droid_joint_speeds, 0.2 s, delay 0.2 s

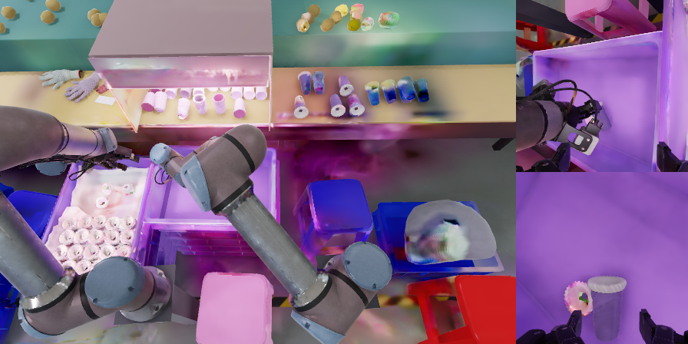R joints 131 -27 77 -136 -109 12, 506 198 -190, 17 -30 -94, -48 81 -34, 63. L joints 108 -61 115 -133 -127 24, 477 427 2, 5 -63 -78, 5 78 -63, 88. Camera -150 -45 937, 51 -1 -86, -6 -100 -2

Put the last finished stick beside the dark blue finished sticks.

[-0.04, 0.17, -0.05, -0.14, 0.00, -0.05, 0.28, 0.00, 0.00, 0.00, 0.00, 0.00, 0.00, 0.00]
